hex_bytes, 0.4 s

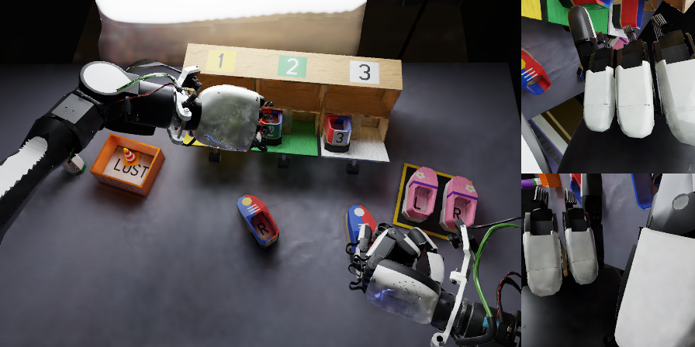R 201 625 172, 1 82 57, 100 3 -6, 57, tips 38 112 70, 42 32 76, 22 73 5, 37 71 -9, 48 71 -25. L -48 612 360, 1 100 -7, 99 -2 -13, 44, tips 44 -107 72, 44 -37 75, 22 -72 11, 34 -72 -3, 47 -70 -18. Camera 726, 0 92 40, 100 0 0

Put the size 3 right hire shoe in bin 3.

6897308A186179C70155680080080080080080080080080080080080080080080086E7F985A800800800755800800800800800800800800800800800800800800800
